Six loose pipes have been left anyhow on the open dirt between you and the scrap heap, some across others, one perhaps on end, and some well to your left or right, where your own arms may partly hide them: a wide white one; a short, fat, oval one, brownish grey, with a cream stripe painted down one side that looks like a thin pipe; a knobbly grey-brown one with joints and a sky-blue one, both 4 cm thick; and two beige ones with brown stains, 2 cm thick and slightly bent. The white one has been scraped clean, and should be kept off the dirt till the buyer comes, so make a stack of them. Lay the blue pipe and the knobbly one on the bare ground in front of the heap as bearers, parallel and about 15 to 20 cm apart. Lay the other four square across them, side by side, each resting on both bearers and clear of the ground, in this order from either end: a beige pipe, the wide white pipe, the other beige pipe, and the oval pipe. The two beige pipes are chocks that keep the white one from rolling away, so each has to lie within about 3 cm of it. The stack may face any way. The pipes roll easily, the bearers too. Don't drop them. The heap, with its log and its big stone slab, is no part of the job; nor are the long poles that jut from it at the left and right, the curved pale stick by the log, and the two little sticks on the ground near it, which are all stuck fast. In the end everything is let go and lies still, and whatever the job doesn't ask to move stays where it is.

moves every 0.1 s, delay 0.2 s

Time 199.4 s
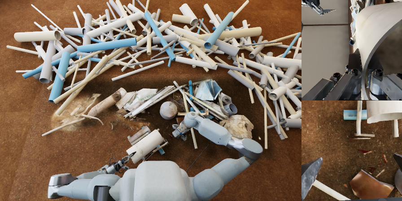C566 R553818315478596484439500579100e637721274 L475834285579505561496600498005e378746229

L504503499502500497496
L504503499502500497496
L505503498503500497496
L503501499
L502499500
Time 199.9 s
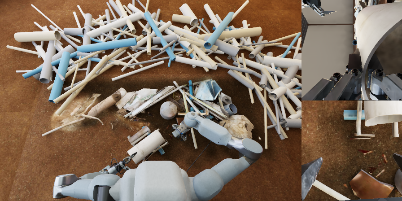C566 R553818315478596484439500579100e637721274 L476837284579500561499600501005e381751228

L501496501
L502495501
L502495501
L502495500
L501496500
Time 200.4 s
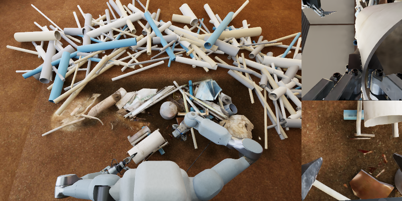C566 R553818315478596484439500579100e637721274 L477838284579499561500600502005e382753228

hold
hold
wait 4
L500514500
L500527500499501500496
L500528500
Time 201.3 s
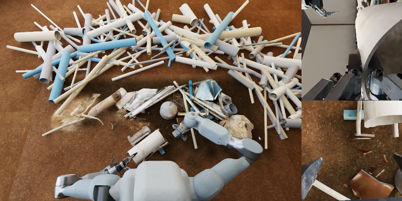C566 R553818315478596484439500579100e637721274 L477838284579498561501600503005e383754228

L497522502
L498516502
L499513501
L499507501500500501538
L499503501500500501538
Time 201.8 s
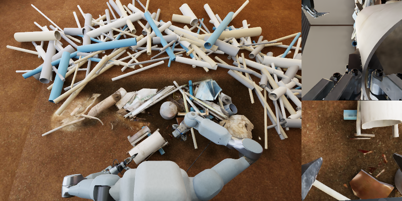C566 R553818315478596484439500579100e637721274 L477848284580498560501600501005e388761228

L499504501500500501529
L498505500499500501511
L498505500
L499503500
L499502500
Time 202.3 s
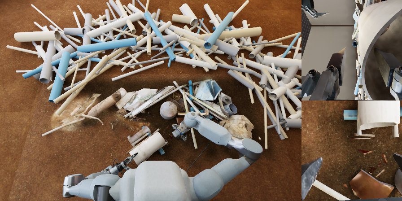C566 R553818315478596484439500579100e637721274 L477849284580498560501600502041e389762228

hold
L487502491
L476504482
L470506477
L471503477
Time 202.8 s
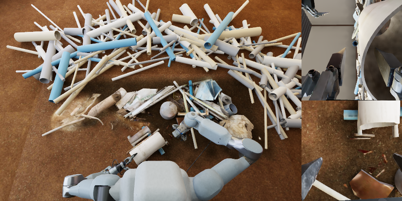C566 R553818315478596484439500579100e637721274 L475849282580497560502600502041e388762227

L470502477e496494484
L480502485e499497486
L487482491495499507540
L491460494491500512540
L494446493490500512540
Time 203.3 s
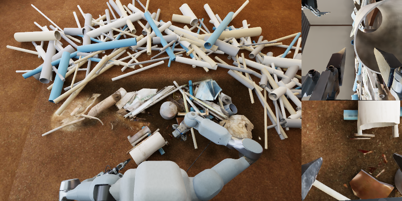C566 R553818315478596484439500579100e637721274 L462849272580502560498600500047e385755222

L504444493490500510530
L507464494494500504518
L508484497499500499508
L505498498
L501500498
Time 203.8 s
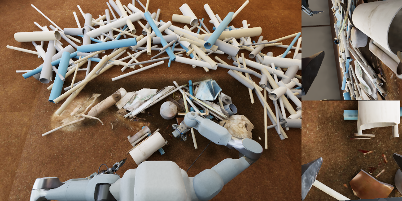C566 R553818315478596484439500579100e637721274 L458830270577524559480597486100e371724226

L501500498
L502500499
hold
hold
hold
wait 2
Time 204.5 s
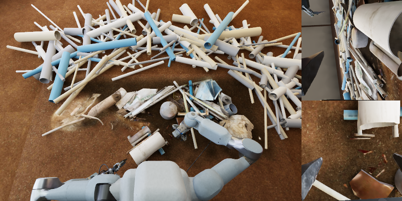C566 R553818315478596484439500579100e637721274 L458830270577524559480597486100e371724226

hold
hold
hold
hold
hold
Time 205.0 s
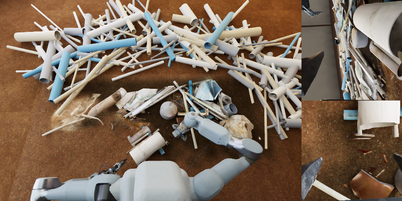C566 R553818315478596484439500579100e637721274 L458830270577524559480597486100e371724226

hold
hold
hold
hold
hold
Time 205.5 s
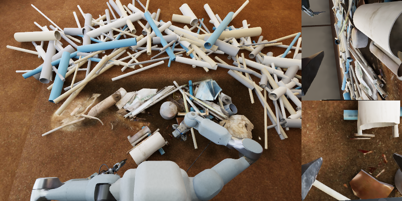C566 R553818315478596484439500579100e637721274 L458830270577524559480597486100e371724226

done
